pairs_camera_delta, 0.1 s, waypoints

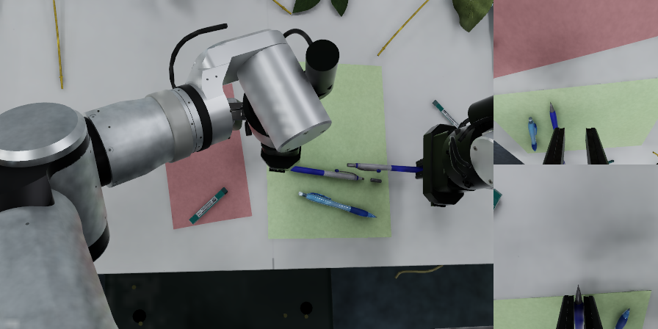R 283 8 879, -18 14 97, -4 99 -15, 9. L 58 -42 828, 9 17 98, 11 -98 16, 21. Camera 860, 19 -14 -97

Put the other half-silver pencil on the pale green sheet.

R: position x=-21 y=-5 z=+1 rotation rx=+0.2 ry=-0.5 rz=-1.6 grip=-3 | L: position x=+0 y=+1 z=+0 rotation rx=-0.2 ry=-0.7 rz=+0.0 grip=+1
